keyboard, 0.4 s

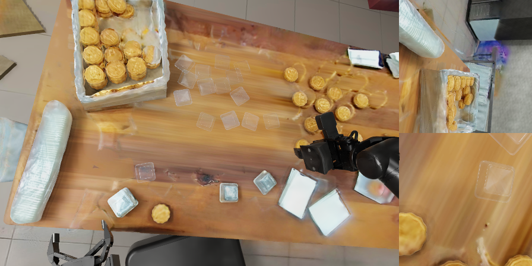R 569 848 141, -3 97 23, 94 -6 35, 78. L -169 716 -89, -22 25 94, 97 -2 24, 105. Camera 948, 19 96 20, 98 -19 0

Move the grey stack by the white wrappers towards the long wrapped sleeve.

R> a78 f5 s60 i2 q11 l3
